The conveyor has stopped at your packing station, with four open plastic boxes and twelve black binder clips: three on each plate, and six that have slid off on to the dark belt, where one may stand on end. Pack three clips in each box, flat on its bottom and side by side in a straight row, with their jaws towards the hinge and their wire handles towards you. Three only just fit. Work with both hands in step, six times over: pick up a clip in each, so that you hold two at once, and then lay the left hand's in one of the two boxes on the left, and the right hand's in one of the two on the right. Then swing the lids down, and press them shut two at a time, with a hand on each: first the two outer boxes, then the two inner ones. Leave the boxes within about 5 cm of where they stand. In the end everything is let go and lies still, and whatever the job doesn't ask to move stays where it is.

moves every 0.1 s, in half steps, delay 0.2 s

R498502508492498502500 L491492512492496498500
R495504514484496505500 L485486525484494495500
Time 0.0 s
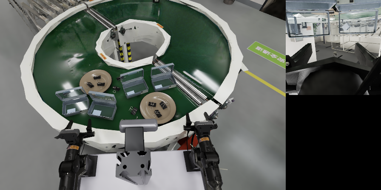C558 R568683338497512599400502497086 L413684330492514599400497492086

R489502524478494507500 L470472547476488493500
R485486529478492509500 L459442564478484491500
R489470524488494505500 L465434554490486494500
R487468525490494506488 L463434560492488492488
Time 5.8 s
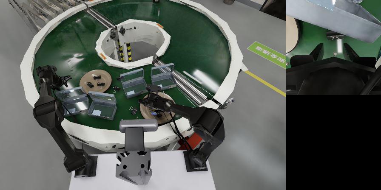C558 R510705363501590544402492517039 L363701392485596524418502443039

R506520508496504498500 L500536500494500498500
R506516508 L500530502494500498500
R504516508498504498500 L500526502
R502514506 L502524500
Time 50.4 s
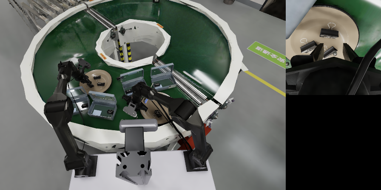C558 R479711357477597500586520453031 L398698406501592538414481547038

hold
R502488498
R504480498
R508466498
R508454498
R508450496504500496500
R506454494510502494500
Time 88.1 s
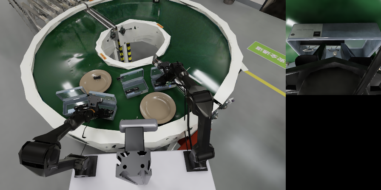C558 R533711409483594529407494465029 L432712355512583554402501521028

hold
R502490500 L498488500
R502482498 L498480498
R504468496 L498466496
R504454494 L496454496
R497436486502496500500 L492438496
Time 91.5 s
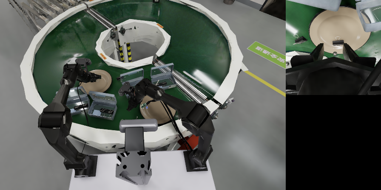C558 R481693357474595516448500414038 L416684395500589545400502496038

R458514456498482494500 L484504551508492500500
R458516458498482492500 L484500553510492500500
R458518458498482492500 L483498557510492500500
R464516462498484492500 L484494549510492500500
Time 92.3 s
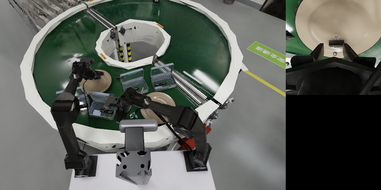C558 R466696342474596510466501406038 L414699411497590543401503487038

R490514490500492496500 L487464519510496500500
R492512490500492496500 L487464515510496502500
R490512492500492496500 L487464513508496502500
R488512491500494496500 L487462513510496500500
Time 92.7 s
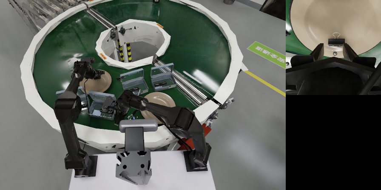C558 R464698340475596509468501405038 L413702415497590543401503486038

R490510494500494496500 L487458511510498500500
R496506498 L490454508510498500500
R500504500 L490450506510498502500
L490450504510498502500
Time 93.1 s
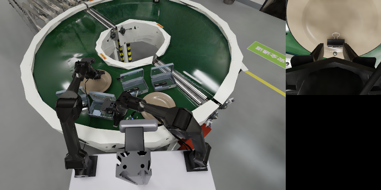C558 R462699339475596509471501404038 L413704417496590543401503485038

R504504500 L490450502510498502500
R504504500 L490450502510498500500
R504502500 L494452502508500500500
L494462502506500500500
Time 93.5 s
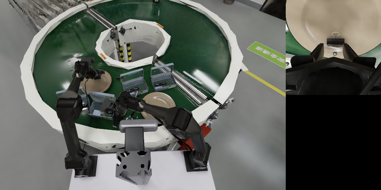C558 R461700339475596509471501404038 L413703417496590543401503484038

L498480500
L500494498
hold
hold
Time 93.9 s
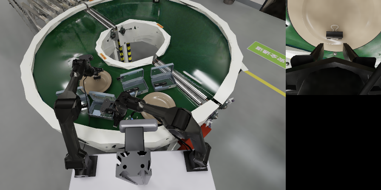C558 R462700339476597508472502404038 L412697418495589546401504483038

hold
hold
hold
hold
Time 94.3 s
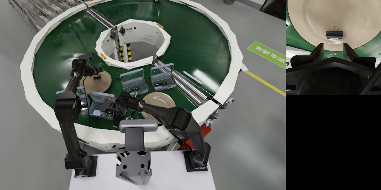C558 R462700339476597508472502404038 L412697418495588546401503484038

R500500500498508500500
R500500502498514500500
R502502502496522502500
R502502504496528502500
R502504504496532502500
R502504504496532502500
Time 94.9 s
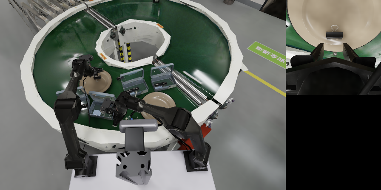C558 R462700339477597509466501406038 L412697418495589546401503484038

R502504502496532500500
R502506502496532500500
R502506504496532500500
R502504504496530502500
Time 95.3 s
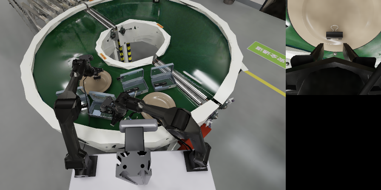C558 R462700339478597511451499413038 L412697417495589546401503484038

R502512502496524500500
R504522500496520500500
R504534498496512496500
R506538498496508494500
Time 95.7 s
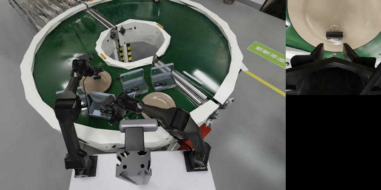C558 R462701340480597512439497421038 L412697417495589546401503484038

R504534500498504494500
R504530500498502494500
R504524500
R504522500500502496500
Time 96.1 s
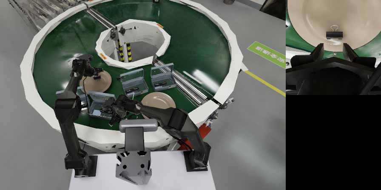C558 R463706339484598510436498423038 L412697417495589546401503484038

R504518500
R504518500500502496500
R506520498498502496500
R504518500
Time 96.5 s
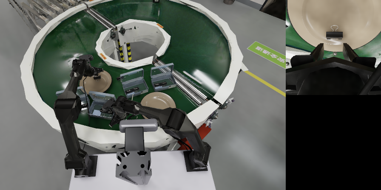C558 R463709339486598510436498423038 L412697417495589546401503484038

R504512500
R504506500
R504504500
R502504500
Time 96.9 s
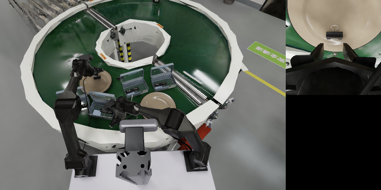C558 R463711339487599509436499423038 L412697417495589546401503484038

R502504500
hold
hold
hold
hold
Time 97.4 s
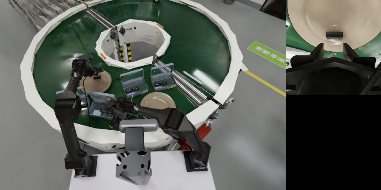C558 R464711339487599509436499423038 L412697417495589546401503484038

hold
R500498500500500500462
R502498500500500500462
R500498500500500500477
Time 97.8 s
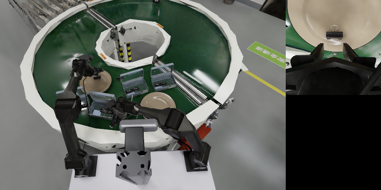C558 R464712339487599509435499424031 L412697417495589546401503484038

R500498500500500500480
R500498500500500500480
R500500500500500500480
R504486500500498500490
R506472502500496502490
R510468506500488504490
R511464513500482508490
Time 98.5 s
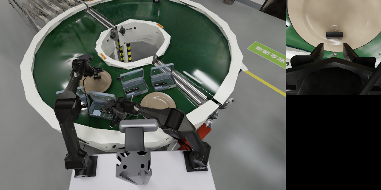C558 R464711338487599509435499424022 L412697417495589546401503484038

R510474510506446502490
R506486504512412497490
R500494498518386493490
R498496496520378491490
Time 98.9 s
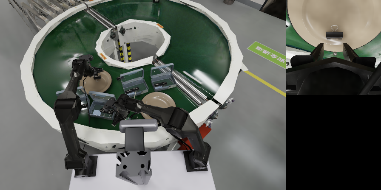C558 R465707340485598509450500413022 L412697417495589546401503484038

R498494498522378491490
R496494498522376491490
R496494498522376491490
R496494498522376491490
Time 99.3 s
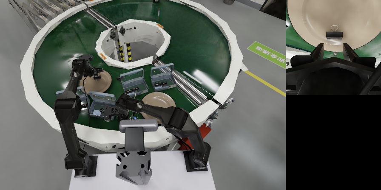C558 R466707340485598508515510402022 L412697417495589546401503484038

R496494498522376491490
R498494498522376491490
R508496508512408499490
R519498521502442508490
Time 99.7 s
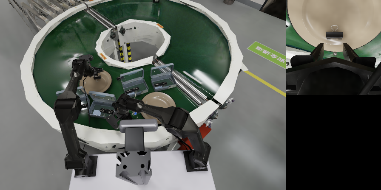C558 R465707340485598508575517436022 L412697417495589546401503484038

R525498529491470512490
R523498529489482514490
R513498519491486512490
R508502510492490510490
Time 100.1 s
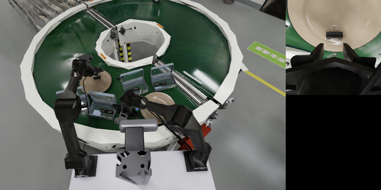C558 R468707344481598504592520466022 L412697417495589546401503484038

R504506504492492508490
R504510504492494508490
R502508500492496508490
R500512498494498506490
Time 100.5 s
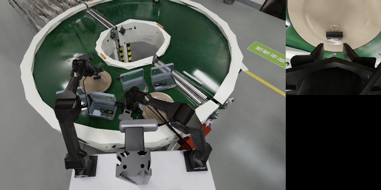C558 R470708347477597500593522471022 L412697417495589546401503484038

R496514496494500504490
R496514496494500504490
R496512494494502504490
R496510494494502504490
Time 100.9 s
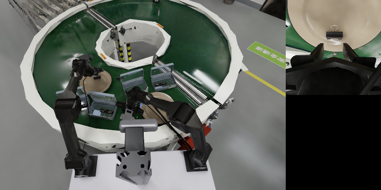C558 R471709348476597499593523473022 L412697417495589546401503484038

R496508494494502502490
R496506494494502502490
R496504494494502502490
R496504494494502502490
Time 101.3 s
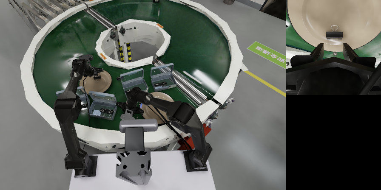C558 R471710348475597499593524473022 L412697417495589546401503484038

R496504494494502502490
R498504496
hold
hold
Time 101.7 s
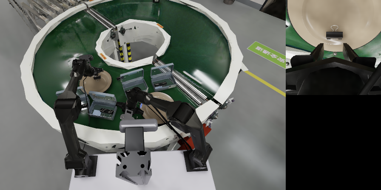C558 R471710347474597498593524472021 L412697417495589546401503484038

hold
hold
R500500500500500500514
R500500498500500500511
R500500500500500500509
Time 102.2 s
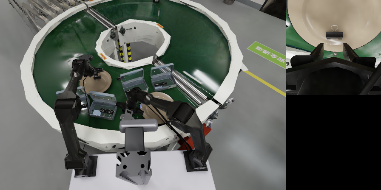C558 R470711347474597497593524471023 L412697417495589546401503484038

hold
hold
hold
R504490498
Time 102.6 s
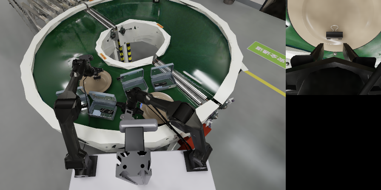C558 R471711347474597497593524471031 L412697417495589546401503484038

R506482498
R508468498
R510454500
R508450498504500498500
R506454498508502496500
R502468494512504493500
R498478492517504489500
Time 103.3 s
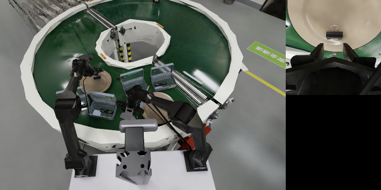C558 R472706347475597497593524472031 L412697417495589546401503484038

R496484494502544492507
R498486498490584500507
R502490502480616505500
R502492504476624507500
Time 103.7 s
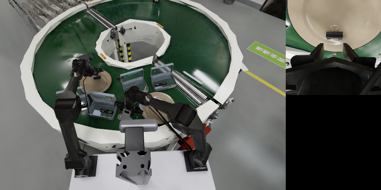C558 R471703345479598502590520461036 L412697417495589546401503484038

R502492504474626507500
R502492504474626507500
R500492504474628507500
R500492506474628507500
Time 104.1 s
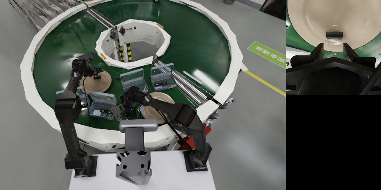C558 R472703345480598503544512411037 L412697417495589546401503484038

R500494506474628507500
R500496506474628507500
R500498506474628509500
R498496508476628509500
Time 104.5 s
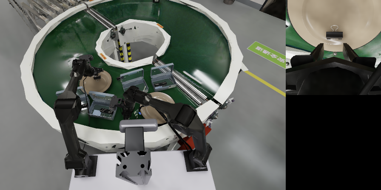C558 R472702345480598503473498404037 L412697417495589546401503484038

R498496508476628509500
R500496508474628509500
R500496508476628509500
R500496508476628509500
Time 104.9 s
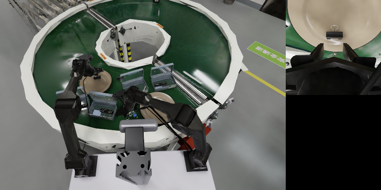C558 R473702345480598504417485447037 L412697417495589546401503484038

R498490504496586506500
R496482502516542503500
R494472496534510498500
R490464496546498496500
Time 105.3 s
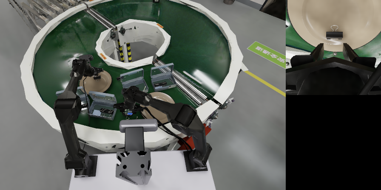C558 R473703344481598505402481507037 L412697417495589546401503484038

R490460496550496494500
R490458500552494494500
R490460504550494496500
R490462506548494496500
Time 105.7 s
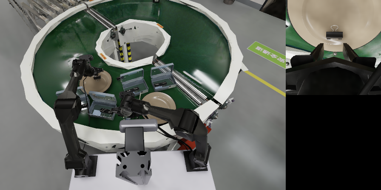C558 R472699340485596523401484505037 L412697417495589546401503484038

R493470514536496498500
R495476518524496499500
R499482522516496501500
R499484522514496501500
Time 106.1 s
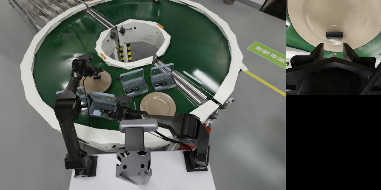C558 R470696338487591539401486500037 L412697417495589546401503484038

R499484522514496501500
R499484522514496501500
R499486518514496501500
R497490512510496500500
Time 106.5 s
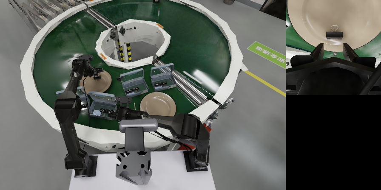C558 R470695339487590541401486499037 L412697417495589546401503484038

R498494508
R498496504
R500498500
hold
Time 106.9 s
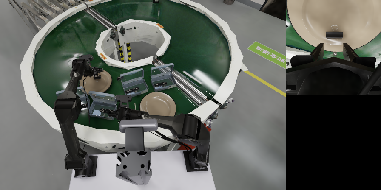C558 R470694341486588545401486498037 L412697417495589546401503484038

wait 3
R502518510498500494500 L500514508
R503534518497498488500 L499526514498500500500
R503550524497498486500 L497536520
R505558530497498486500 L497542522496498500500
R503556528496500490500 L497538522
R501548526496502494500 L497532520
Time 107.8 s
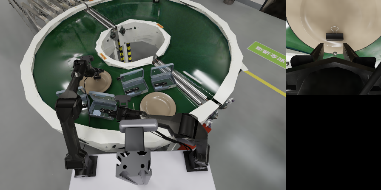C558 R471698343490589544401491496037 L412701419495589545401503484038

R501534518 L497520514
R503530516498502496500 L497516512500498500500
R503528516498502494500 L497512512
R503528514498504494500 L497512512
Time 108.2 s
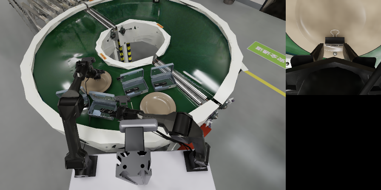C558 R470705346493590543400493497037 L412707421496590544401503484038

R503524514498504494500 L498512510
R503518514498504496500 L498510510498498500500
R503516516498504496500 L496510510
R503512512 L496506506
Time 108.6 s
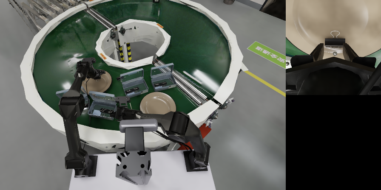C558 R471709347495591542400496497037 L412709422496590543401503484038

R503512512 L496508502
R504514510498504496500 L498510502
R504510510 L498506502
R504506508 L498504500
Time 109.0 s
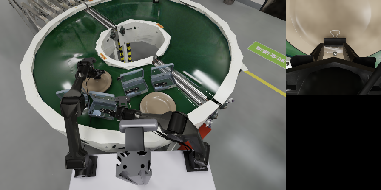C558 R471711348497591542400497498037 L411710424495590543401503484038

R506502508
R508502506
R508502506
R508502506
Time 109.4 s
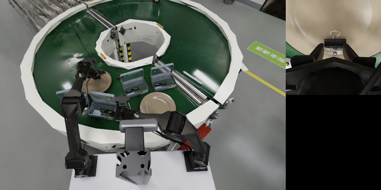C558 R470712349497591542400497498037 L411711424495590543401503484038

R508502504
R506500500
R504500500
hold
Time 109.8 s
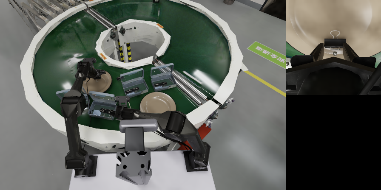C558 R470712349497591542400497499037 L411711424495590543401503483038

hold
hold
hold
R500502498498500500463 L500500500500500500462
R500502498498500500463 L500500500500500500462
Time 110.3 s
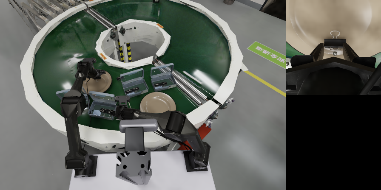C558 R471712350498591542400498499037 L411711424495590543402503483038

R500500498500500500478 L500500500500500500478
R500500498500500500482 L500502500500500500482
R500502498500500500482 L500500500500500500482
R500502498500500500482 L500500500500500500482
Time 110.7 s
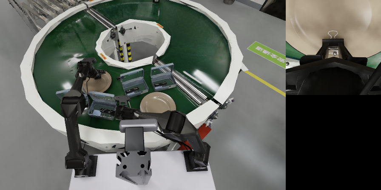C558 R471712350498591541400498499019 L411711424495590543402503483019

R500490500 L498480496
R502480500 L494458492
R506468506500498502490 L487436479504500502490
R507460512 L483416469506500502490
R505460514502496504490 L485422471508500502490
R509462520502494504490 L482428465508500502490
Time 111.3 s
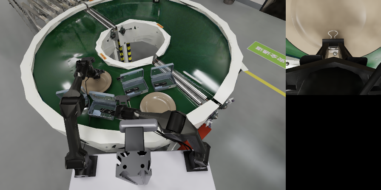C558 R472710350499591541400499499019 L410704421495590543402503482019

R511464525502494504490 L480434457506500502490
R515464529502494504490 L476430451506502502490
R509472522502494504490 L483448467506502502490
R511472525502494504490 L485448467506502502490
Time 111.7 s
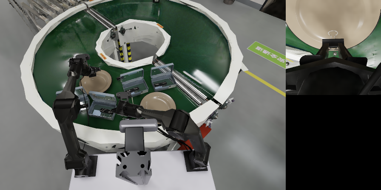C558 R474706353497591541400499496019 L406693415493589545402503480019

R513470529504492504490 L486446461506502502490
R516466535504490506490 L484438453506502502490
R511472529504492506490 L490452465
R509472530504492506490 L486456463504502500490
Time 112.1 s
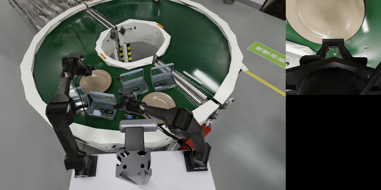C558 R476703357496591541400499494019 L403685410492587548402502480019

R509472532502492506490 L484456455504502500490
R512466539504490506490 L482450447
R505468532504492508490 L488462463
R502464534506490508490 L488472457502502500490
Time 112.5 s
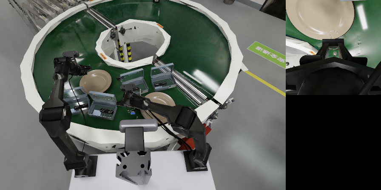C558 R480700362495591540400499491019 L400675403491586551402502479019

R500464538506490508490 L484482445
R504460546506488508490 L481480433500500498490
R498466536506492508490 L486486455
R500468538506492508490 L486498453
